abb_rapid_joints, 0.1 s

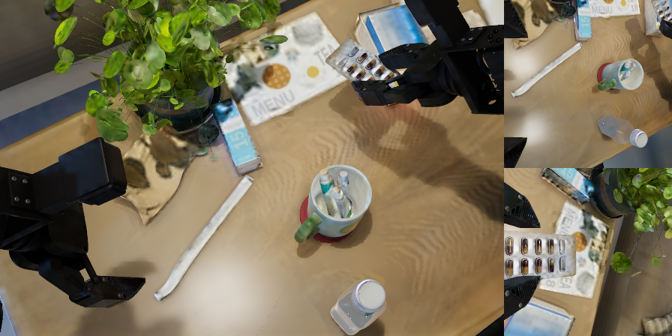R joints 77 -102 -45 -117 -93 12 -21, 471 -308 149, 61 20 -77, 31 -95 0, 59. L joints -51 52 -55 -122 7 44 -77, 381 96 237, -12 -49 -86, -97 24 0, 108. Camera 161 68 882, 33 -18 -92, -48 -88 0
T_ROB_R: MoveAbsJ [77.1,-101.9,-44.9,-116.6,-93.2,12.4,-20.8], vmax, fine, tool0;
T_ROB_R: g_MoveTo 58.9;
T_ROB_L: MoveAbsJ [-50.6,52.5,-54.6,-122.2,6.9,44.3,-76.6], vmax, fine, tool0;
T_ROB_L: g_MoveTo 107.6;

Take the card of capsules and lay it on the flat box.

T_ROB_R: MoveAbsJ [78.8,-103.0,-45.2,-113.7,-98.4,8.7,-25.0], vmax, fine, tool0;
T_ROB_R: g_MoveTo 47.9;
T_ROB_L: MoveAbsJ [-50.6,52.5,-54.5,-122.2,6.9,44.2,-76.6], vmax, fine, tool0;
T_ROB_L: g_MoveTo 107.8;
